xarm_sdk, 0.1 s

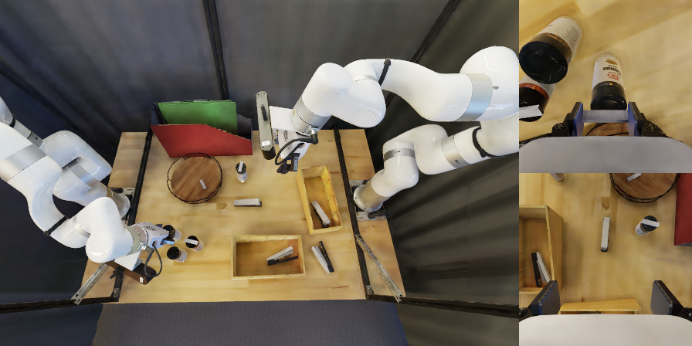R 10 -130 389, -3 28 -96, 100 4 -2, 89. L -137 275 132, 31 -14 -94, 44 90 1, 49. Camera -328 -60 1002, 43 -1 -90, -4 -100 0
right.set_servo_cartesian([10.2, -130.0, 388.7, -178.5, -16.5, 91.7])
right.set_gripper_position(850)
left.set_servo_cartesian([-137.4, 275.4, 132.3, 179.6, 19.8, 153.4])
left.set_gripper_position(467)

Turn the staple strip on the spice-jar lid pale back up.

left.set_servo_cartesian([-133.0, 274.3, 133.0, 180.1, 6.4, 154.1])
left.set_gripper_position(432)
